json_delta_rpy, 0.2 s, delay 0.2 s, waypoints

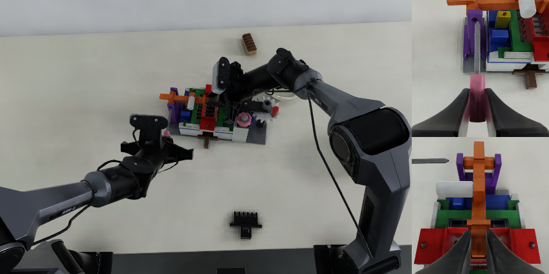R 397 -10 115, 11 70 -70, 99 -15 1, 14. L 288 111 111, 64 -11 -76, -15 -99 2, 13. Camera -17 -1 830, 40 1 -92, -2 -100 -2

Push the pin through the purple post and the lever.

{"right": {"position": {"x": -0.5, "y": -0.1, "z": 0.2}, "rotation": {"roll": 0.8, "pitch": -0.2, "yaw": 0.0}, "grip": 0.00}, "left": {"position": {"x": -1.5, "y": 1.3, "z": -5.7}, "rotation": {"roll": 1.3, "pitch": 0.4, "yaw": -0.2}, "grip": 0.00}}
